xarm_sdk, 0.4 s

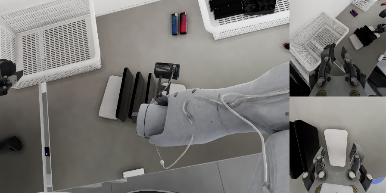R 414 -109 34, 50 -2 -87, -9 -100 -2, 84. L 425 293 253, 67 -47 -57, -58 -82 0, 17. Camera 153 -196 890, 29 19 -94, 6 -98 -19
right.set_servo_cartesian([414.0, -109.4, 34.4, -178.5, -30.0, -5.8])
right.set_gripper_position(589)
left.set_servo_cartesian([424.9, 292.5, 252.5, -180.0, -55.0, -35.3])
left.set_gripper_position(119)

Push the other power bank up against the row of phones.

right.set_servo_cartesian([407.6, -181.3, 54.8, -179.9, -30.1, 2.3])
right.set_gripper_position(600)
left.set_servo_cartesian([424.8, 292.4, 252.3, -179.9, -55.0, -35.3])
left.set_gripper_position(120)
